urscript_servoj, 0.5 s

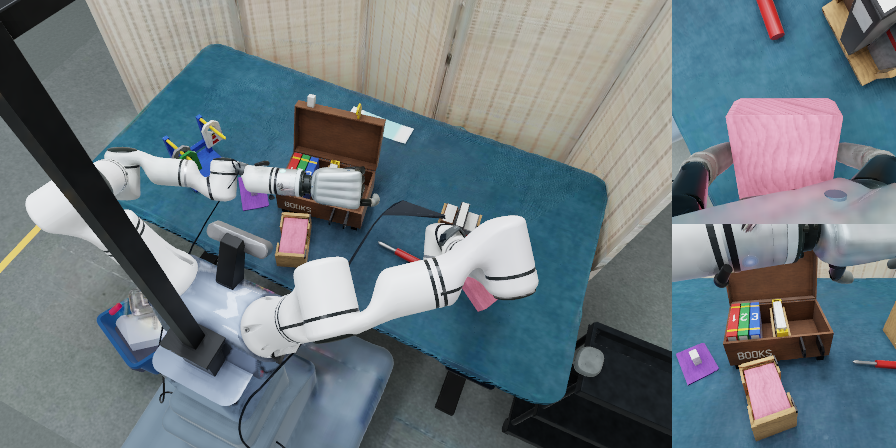R joints 43 -55 17 -107 19 53 -63, 369 -420 115, -12 22 -97, 88 -43 -21, 75, tips -5 79 139, -13 143 153, -15 87 76, -34 78 72, -51 80 66. L joints -42 -111 -53 -93 -6 -11 193, 371 -134 248, 51 -39 -77, -10 -91 39, 46, tips 3 87 130, 20 128 151, 21 87 84, 37 78 73, 54 80 67. Camera -237 -341 1155, 48 22 -85, 42 -91 1
servoj([0.7517, -0.9662, 0.2936, -1.8645, 0.3327, 0.9221, -1.1013]) # right
rq_move(70) # right
set_thumb([-0.005, 0.079, 0.139]) # right
set_index([-0.013, 0.143, 0.153]) # right
set_middle([-0.015, 0.087, 0.076]) # right
set_ring([-0.034, 0.078, 0.072]) # right
set_little([-0.051, 0.080, 0.066]) # right
servoj([-0.7269, -1.9417, -0.9196, -1.6231, -0.1107, -0.1970, 3.3689]) # left
rq_move(143) # left
set_thumb([0.003, 0.087, 0.130]) # left
set_index([0.020, 0.128, 0.151]) # left
set_middle([0.021, 0.087, 0.084]) # left
set_ring([0.037, 0.078, 0.073]) # left
set_little([0.054, 0.080, 0.067]) # left

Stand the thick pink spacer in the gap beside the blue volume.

servoj([0.9067, -0.8585, 0.3576, -1.9326, 0.7278, 0.8993, -1.1312]) # right
rq_move(186) # right
set_index([-0.013, 0.142, 0.153]) # right
set_ring([-0.034, 0.079, 0.072]) # right
servoj([-0.6903, -2.0338, -0.9326, -1.6487, -0.0712, -0.1871, 3.4223]) # left
rq_move(125) # left
